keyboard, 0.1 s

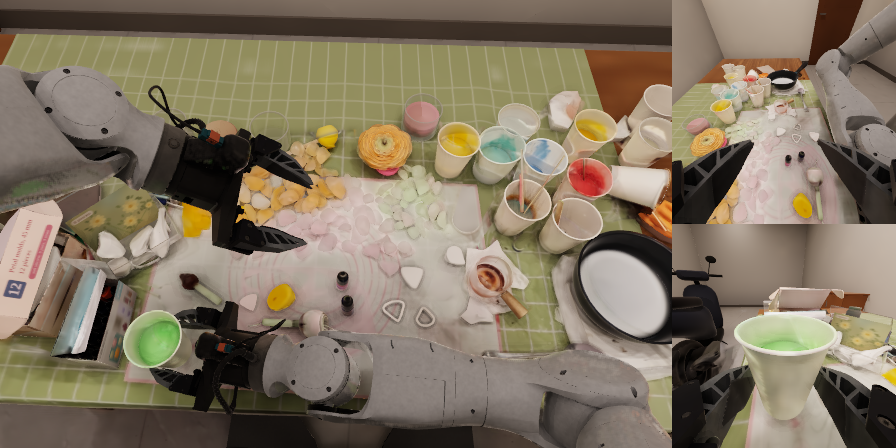R -248 675 125, -95 26 19, 20 1 98, 61. L -46 500 260, 82 57 -7, -8 0 -100, 78. Camera 748, 0 90 44, 100 0 0

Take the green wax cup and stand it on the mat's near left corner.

R> f6 x2
